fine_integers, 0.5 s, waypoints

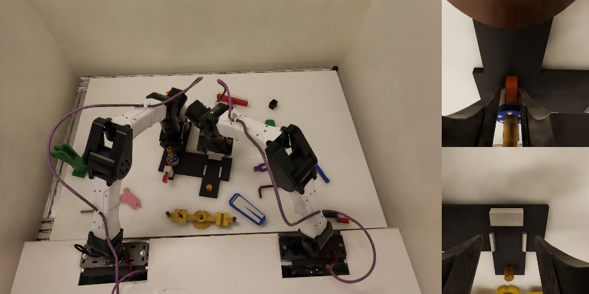R 324 -16 71, 33 -6 -94, -20 -98 -1, 63. L 360 139 31, 8 -2 -100, -18 -98 0, 23. Camera -169 -24 945, 51 -1 -86, -4 -100 -1
32418,-1648,7118,30530,-3131,5227,6298,36019,13891,3112,31171,-2803,1209,2266

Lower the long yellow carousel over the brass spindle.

32397,-1670,7113,30529,-3143,5226,6338,36442,13497,9277,31065,-2932,1648,2267
